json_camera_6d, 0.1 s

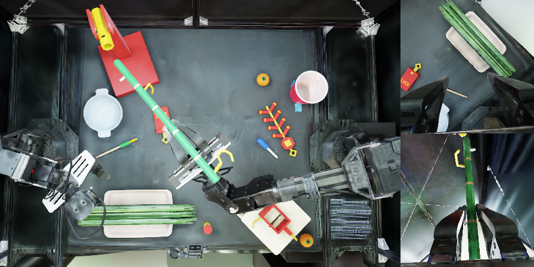R -59 -13 621, -61 -76 -22, -77 64 -8, 14. L -259 137 765, 37 37 85, -64 77 -6, 62. Camera 1005, 2 -6 -100
{"right": {"position": [-0.059, -0.013, 0.621], "rotation": [-0.205, -0.119, 0.971, -0.765, 0.638, -0.083], "gripper": 0.014}, "left": {"position": [-0.259, 0.137, 0.765], "rotation": [0.676, 0.527, -0.516, -0.640, 0.766, -0.056], "gripper": 0.062}}

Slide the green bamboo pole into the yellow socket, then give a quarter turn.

{"right": {"position": [-0.063, -0.012, 0.621], "rotation": [-0.201, -0.127, 0.971, -0.778, 0.623, -0.080], "gripper": 0.000}, "left": {"position": [-0.260, 0.137, 0.766], "rotation": [0.676, 0.527, -0.516, -0.640, 0.766, -0.056], "gripper": 0.062}}
